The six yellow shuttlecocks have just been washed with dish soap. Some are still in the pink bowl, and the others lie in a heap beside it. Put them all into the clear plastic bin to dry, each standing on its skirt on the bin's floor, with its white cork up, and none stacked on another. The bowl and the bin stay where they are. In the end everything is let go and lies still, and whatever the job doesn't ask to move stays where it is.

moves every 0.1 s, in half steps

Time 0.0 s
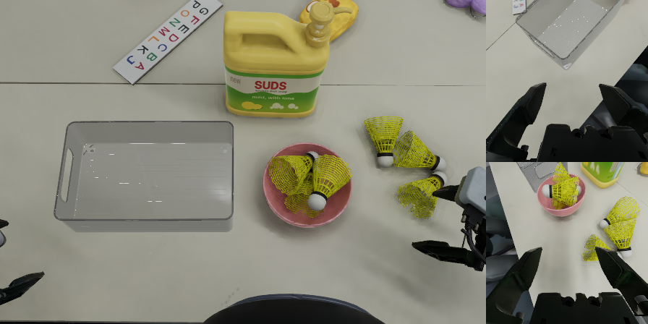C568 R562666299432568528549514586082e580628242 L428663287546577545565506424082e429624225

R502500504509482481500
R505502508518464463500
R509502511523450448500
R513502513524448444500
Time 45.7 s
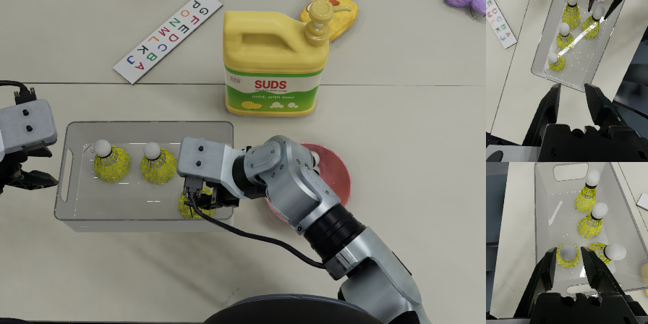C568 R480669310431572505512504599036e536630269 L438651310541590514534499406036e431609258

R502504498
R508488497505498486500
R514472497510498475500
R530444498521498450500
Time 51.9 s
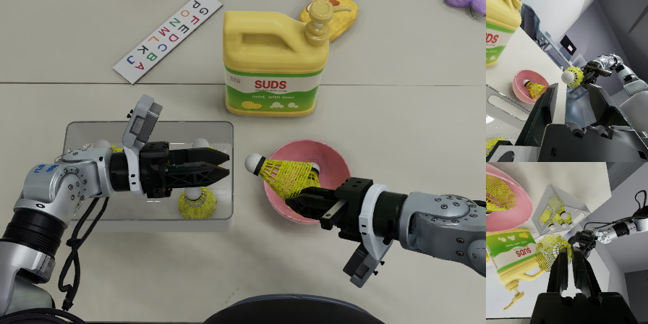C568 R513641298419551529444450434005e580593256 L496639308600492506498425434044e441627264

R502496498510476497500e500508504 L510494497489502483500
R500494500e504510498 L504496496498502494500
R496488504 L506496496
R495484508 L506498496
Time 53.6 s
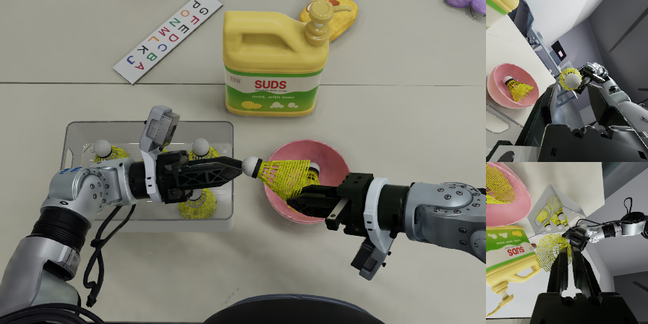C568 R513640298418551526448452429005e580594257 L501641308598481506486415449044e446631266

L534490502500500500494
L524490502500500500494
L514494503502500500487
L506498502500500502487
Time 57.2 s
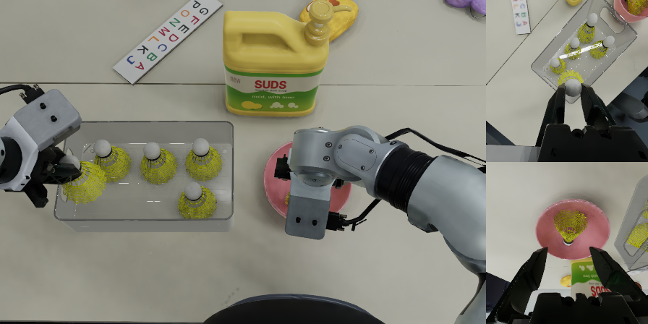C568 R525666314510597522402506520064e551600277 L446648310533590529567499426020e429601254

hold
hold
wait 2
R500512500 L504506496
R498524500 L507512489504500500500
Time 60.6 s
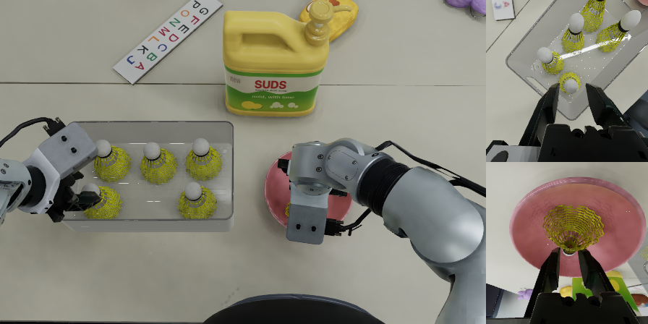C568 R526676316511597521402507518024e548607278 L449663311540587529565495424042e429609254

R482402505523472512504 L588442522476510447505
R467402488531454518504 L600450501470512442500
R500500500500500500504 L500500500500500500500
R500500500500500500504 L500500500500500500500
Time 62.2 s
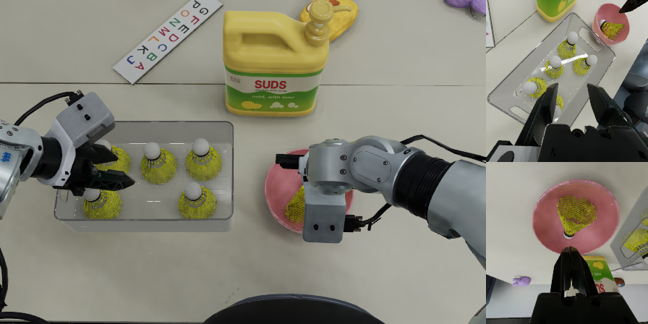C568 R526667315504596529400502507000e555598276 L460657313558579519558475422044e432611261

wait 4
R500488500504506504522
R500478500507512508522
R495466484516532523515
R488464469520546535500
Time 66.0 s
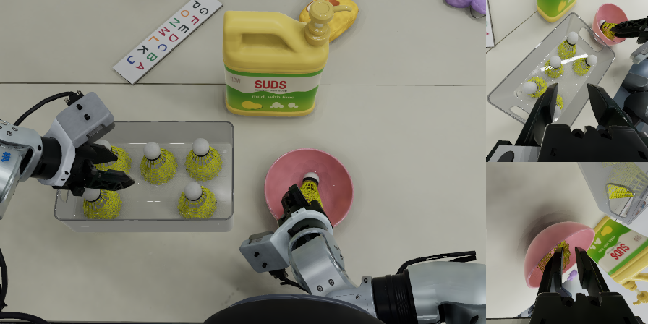C568 R518674309493573568448439560015e559628267 L460657313558579519558475422044e432611261

R500500504500502500490
R502498504500502500492
R500498502500502500495
hold
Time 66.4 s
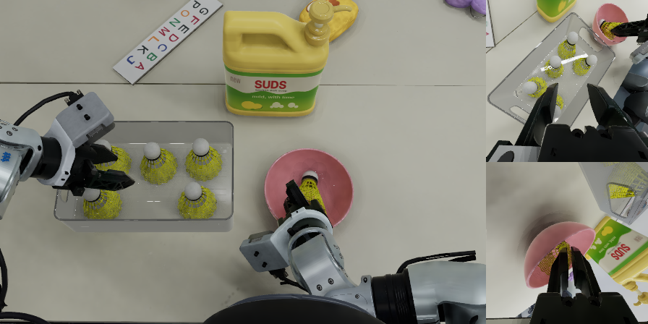C568 R518674309493574567449439561005e559628267 L460657313558579519558475422044e432611261

hold
hold
R500500502500500500504
R498484502511476507500 L516496499497502492500
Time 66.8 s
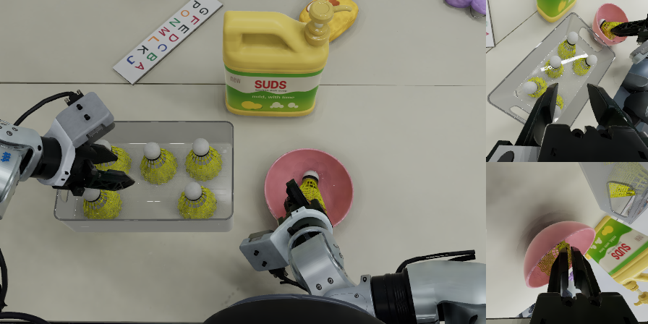C568 R519674310492573568448439560004e561627266 L460657313558579518558475422044e432611261

R496470500521452515500 L530490496497502484500
R485448487528434522500 L558480492490504465500
R470434476528426526500 L579472489485506449500
R468420464528424526500 L595464488482506441500
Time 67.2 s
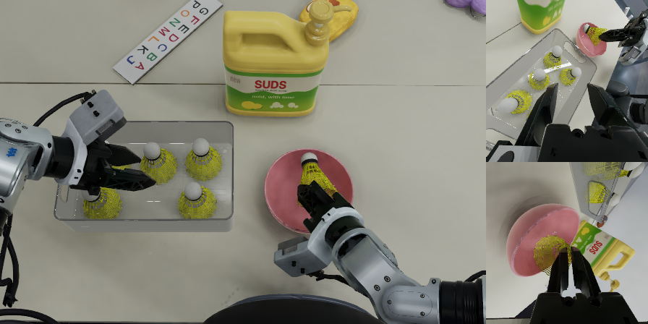C568 R521665310462559572440426529004e574620260 L470654311574566512549459423044e434613262

R477420455526426524500 L601456487482504439500
R476416447526426524500 L605454485482506437500
R476420443526426524500 L603454485480506437500
R487426449526428524500 L599454485480506437500
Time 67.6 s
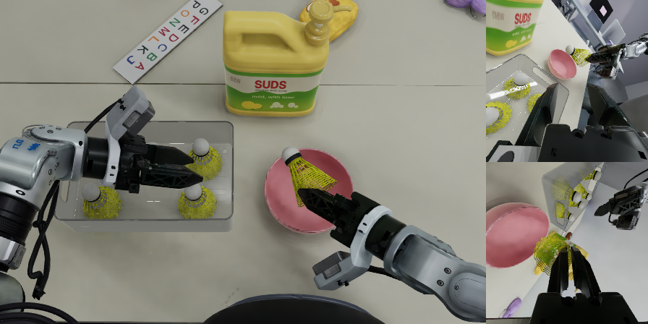C568 R518650303427539556447416489004e582608253 L488646309593536504527436428044e438619265

R493434450526428522500 L593454486480504437500
R500448464527430520500 L575464489482504437500
R504462474527432520500 L558468492482504437500
R507482487517458513500 L530478498489504459500
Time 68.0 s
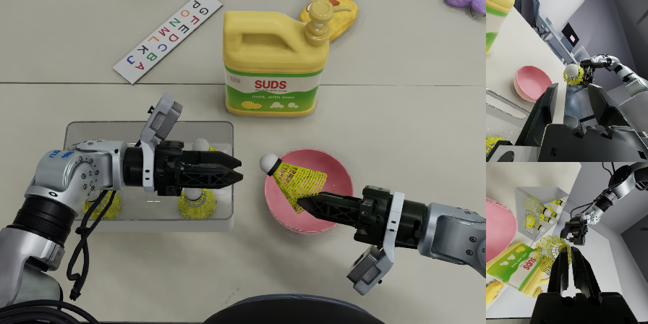C568 R516641298405520525470415457004e582604254 L500641307600501499500423436044e443626267

R510494495506484504500 L512488499495502480500
R508496499 L504496500500500494500
R504496502 L508496497
R504496502 L508496497
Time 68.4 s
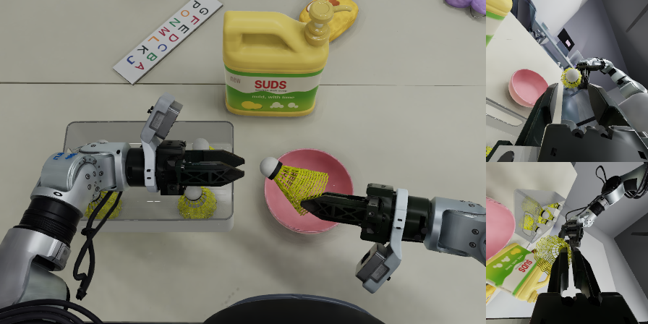C568 R517641297404520521472416454004e582605255 L501640308600496499497422437044e444627267

R504496504 L506498496
R502498504 L504498498
L504498498
hold
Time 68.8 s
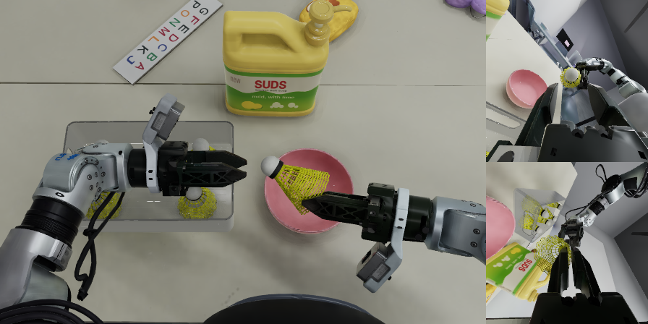C568 R517640297404519522472416454004e582605254 L501640307600495499496423437044e445627267

hold
hold
hold
L518498501496502498500
L536496504492502495500
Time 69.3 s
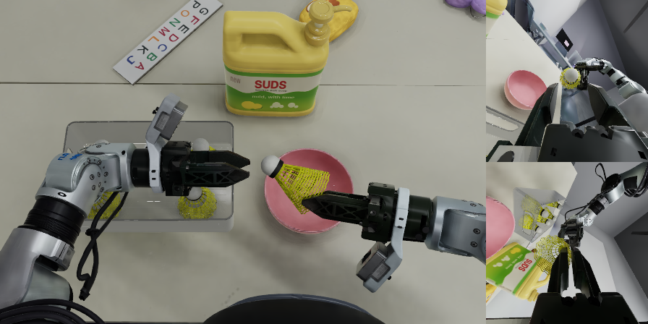C568 R517640297404519522473415454004e582605254 L502640307600495499495422437044e445628267

L546494503492500497500
L544496501
L532494500500500500494
L524496498500502500494
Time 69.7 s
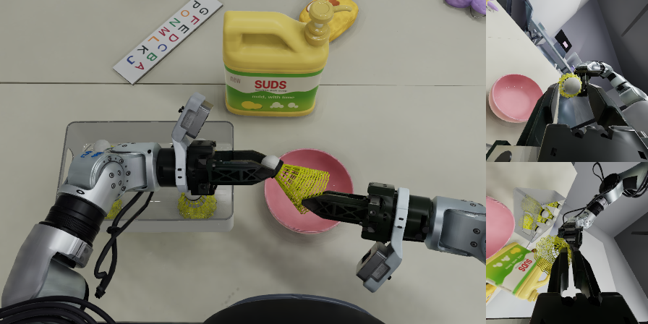C568 R517640297404519522473415454004e582605255 L510639308600493499494420440041e448629269

L512498499500500500487
L506498500500500500487
L502498500500500500487
L500500500500502500487
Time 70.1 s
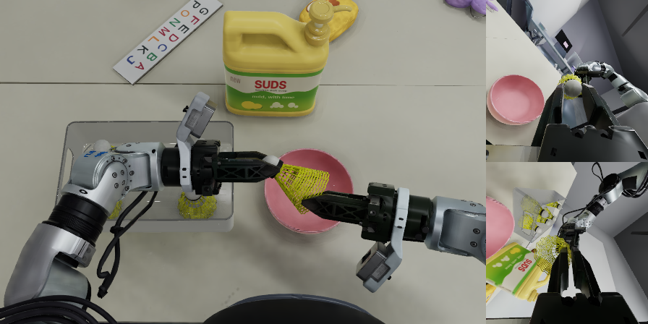C568 R517640297404519522473415454004e582605255 L511639308600493499494420440023e449630269

L500500500500502500487
L500500500500502500488
L500500498500500500489
L500500498500500500489
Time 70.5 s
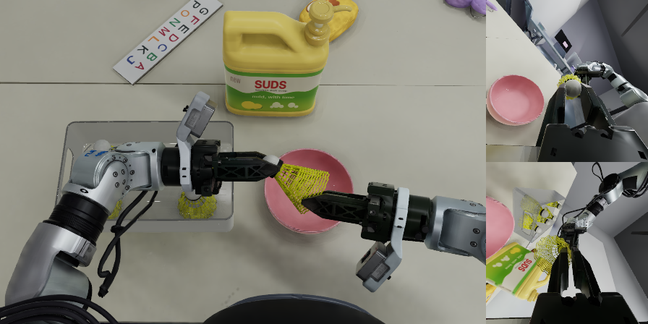C568 R517640297404519522473415454004e582605255 L511639308600493499493420440020e449630269

L502500498500500500494
L502500500500500500494
R502500500500500500519 L500500500500500500494
R504500500500500500519 L500500500500500500504
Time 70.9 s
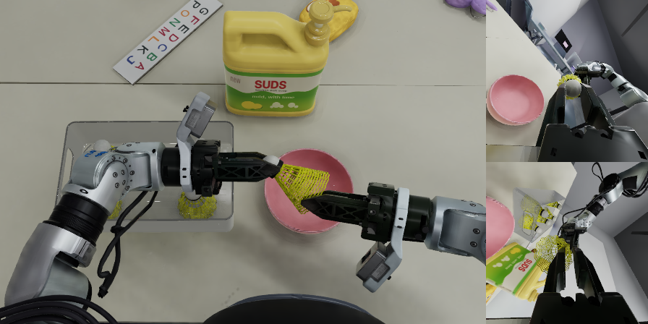C568 R517640297404519522473415454015e582604254 L511639308600493499494420440020e448629269

R512498497488506503512 L482502501509502513500
R520498495476512504500 L464504502516502529500
R534494494468516506500 L434512502527502548500
R539494487464516506500 L416518504532502560500
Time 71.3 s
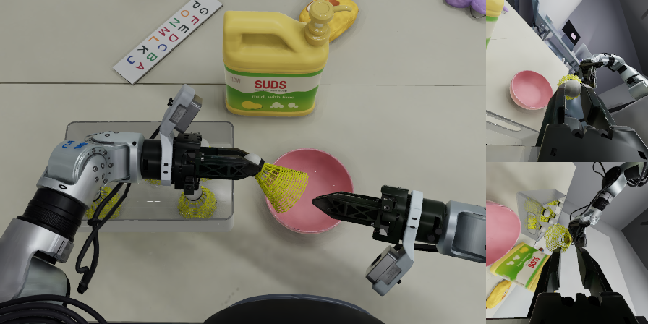C568 R522639297406520527471410467022e583603252 L503639308599512498508428431020e444624268

R549494489464518506500 L396524507536502566500
R551494489464518508500 L388526506536504566500
R553496488464516508500 L386530504535504566500
R558496492464518508500 L382528506537504568500
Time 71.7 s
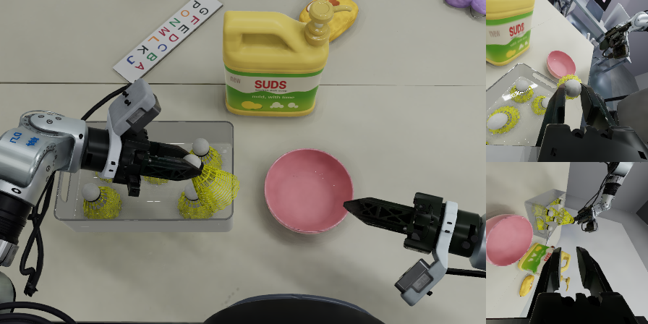C568 R531638295408522532473404489022e585599247 L484644309587550503530452418020e435614264

R556496492464518506500 L388528508539502568500
R552498493464518508500 L394528507539504568500
R542500495464518506500 L418526506539504568500
R534502498464518506500 L438524504539502568500
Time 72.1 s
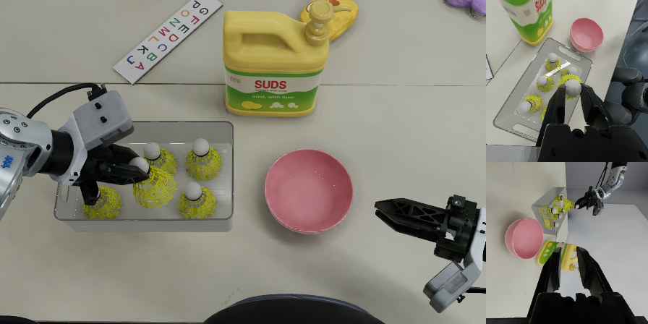C568 R539638294411526537476403511022e585597244 L468648309561577516541486410020e431607259

R518500499476512506500 L468516502525502544500
R510500499488508503500 L480508503511500521500
R506500500 L486504507505498508500
R504502500 L488500507504496504500
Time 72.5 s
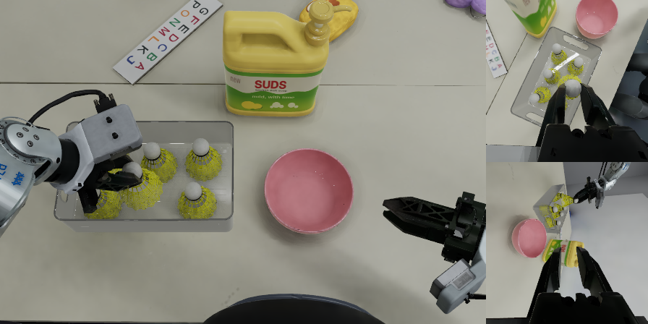C568 R541637294412528539478404518022e586597244 L466649309551584520540498408020e430605257

L488500507
L490500505e500508498
L492498507
L494496506
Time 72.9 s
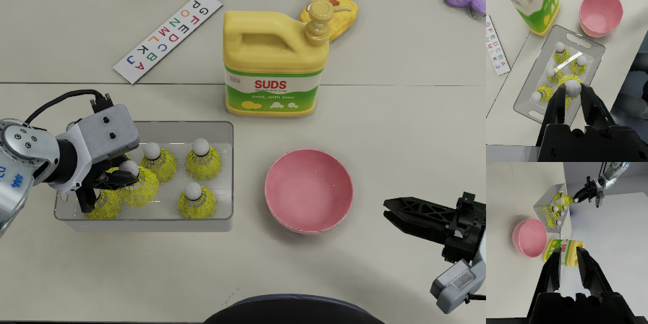C568 R541638294412528539478404519022e586597244 L465650309550584522542499409020e430606256

L498496502
hold
hold
hold
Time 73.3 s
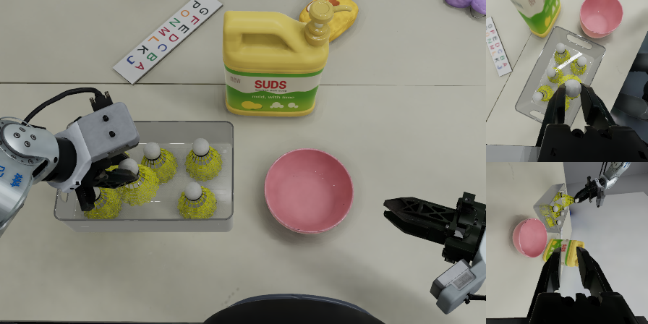C568 R541638294412528539478404519022e586597244 L465649310550584523542500409020e430606256

hold
hold
hold
L504524496500500498500
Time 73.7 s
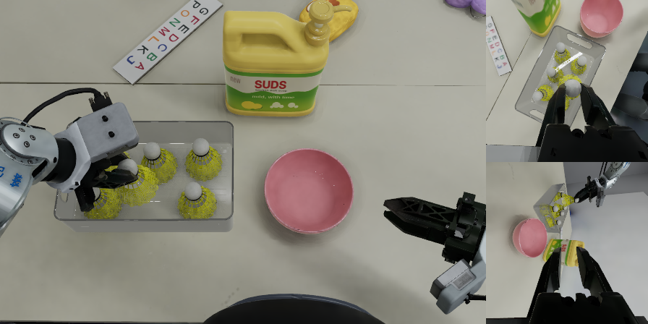C568 R541638294412528539478404519022e586597244 L464650309550584522542500409020e429607256

L505548492500500496500
L508566495
L508568501
L504566504
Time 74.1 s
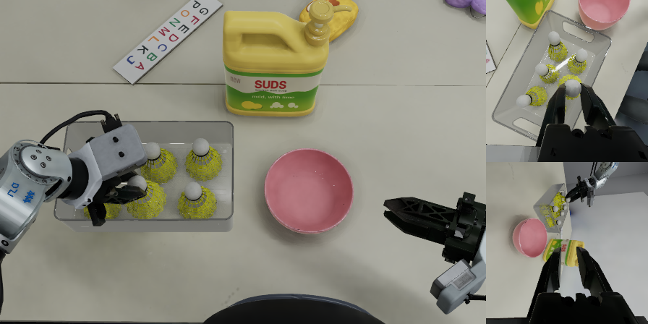C568 R541638294412528539478404519022e586597244 L465661308552583521541498409020e430612256

L498562504
L498546504
L500538502
L498524502
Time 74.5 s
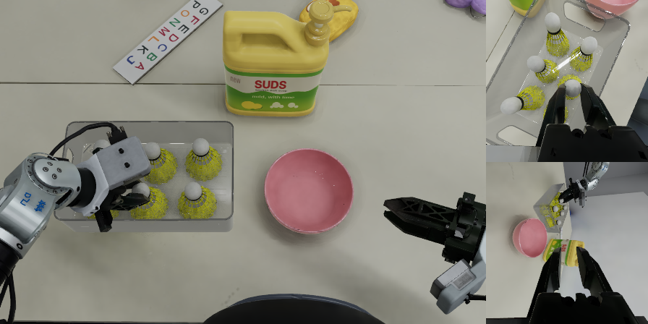C568 R541638294412528539478404519022e586597244 L465669309551583522542498409020e431616256

L500518500
L500508500500502500518
L502506498500502500517
L502502498500502500511
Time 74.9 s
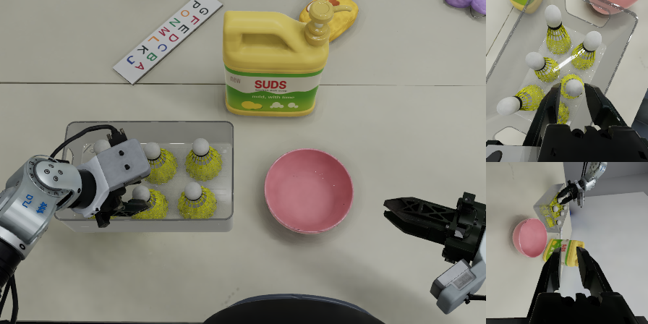C568 R541638294412528539478404519022e586597244 L464671309551583523542499409035e431617256

L504500500
L504502498
L504502500
L498482498
L492464495
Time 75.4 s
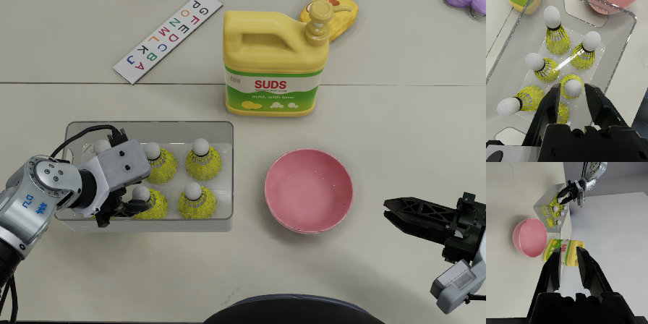C568 R541638294412528539478404519022e586597244 L464670308550583522541500409036e430615256

L483428491
L479404489
L479394487
L479396487
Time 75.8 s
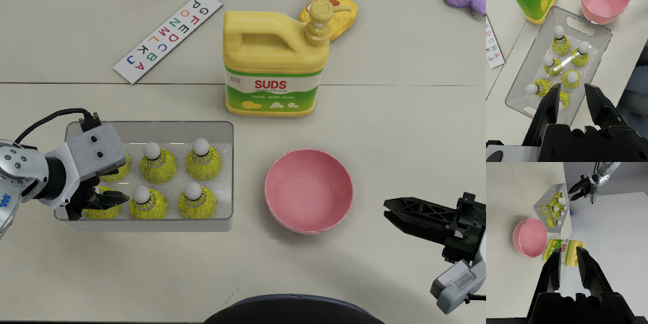C568 R541638294412528539478404519022e586597244 L459654307550584523541500409036e428607253

L489432491
L498468496
L504492498
L500494500
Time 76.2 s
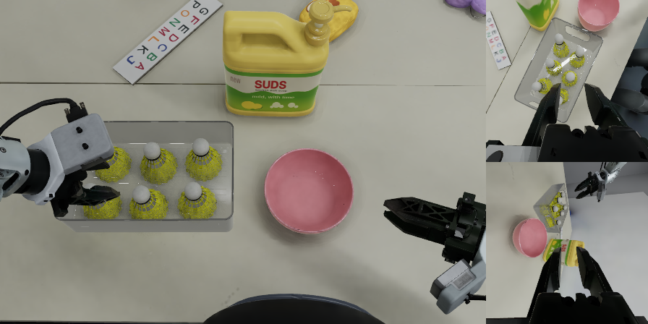C568 R541638294412528539478404519022e586597244 L459648306551583522541499409036e428603251

L500494500
L498496502
L498496502
hold
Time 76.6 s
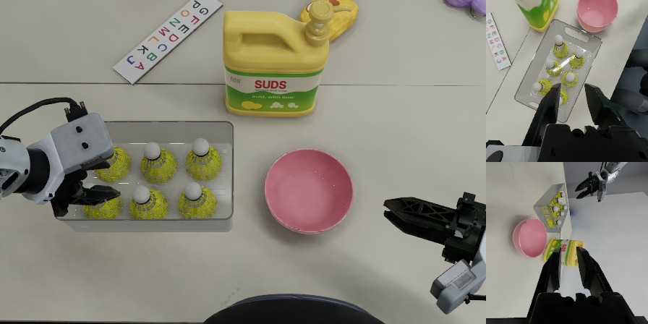C568 R541638294412528539478404519022e586597244 L459648306551583522541499409036e428603251

hold
hold
hold
hold
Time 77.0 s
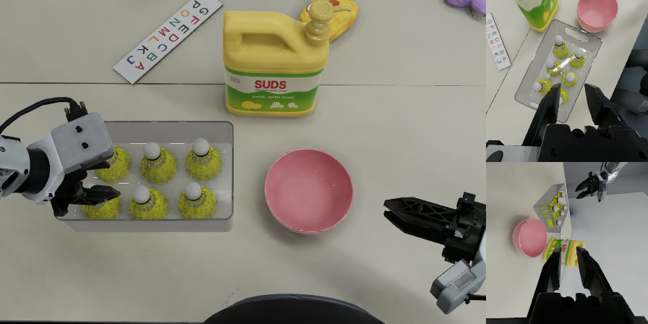C568 R541638294412528539478404519022e586597244 L459648306551583522541499409036e428603251

hold
hold
hold
hold
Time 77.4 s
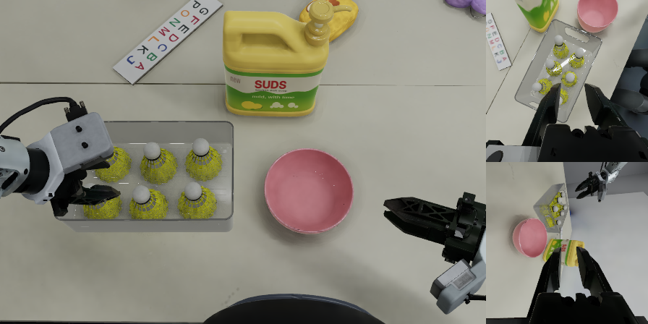C568 R541638294412528539478404519022e586597244 L459648306551583522541499409036e428603251

hold
hold
hold
hold
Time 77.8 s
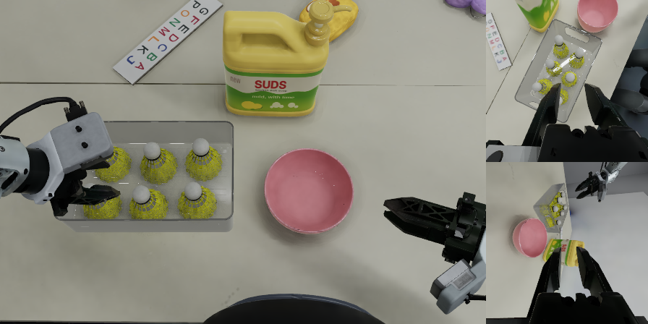C568 R541638294412528539478404519022e586597244 L459648306551583522541499409036e428603251

done
